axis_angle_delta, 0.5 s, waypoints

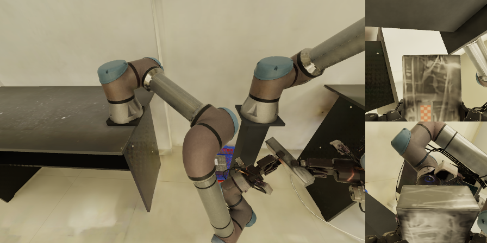R -204 -386 635, 38 85 -37, -28 49 83, 78. L -162 -371 641, 24 -80 56, -30 48 82, 72. Camera -566 1 1115, 80 5 -59, 4 -100 -3

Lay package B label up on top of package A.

right position: 0.2 0.1 0.0; rotation: 0.61 -0.79 0.02 0.5; gripper: 3.9
left position: -0.3 0.9 -0.7; rotation: 1.00 -0.08 0.04 0.3; gripper: 8.8
